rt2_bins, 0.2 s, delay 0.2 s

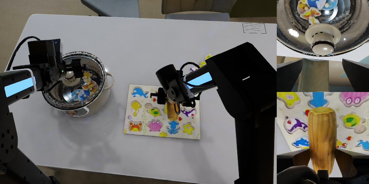R 365 -95 69, 34 -5 -94, 14 99 -1, 47. L 421 283 220, 61 5 -79, -9 100 0, 69. Camera -1 0 850, 46 5 -89, -1 -100 -6

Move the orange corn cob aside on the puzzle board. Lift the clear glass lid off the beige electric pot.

0 128 128 128 128 128 128 153 128 128 118 128 128 128 42
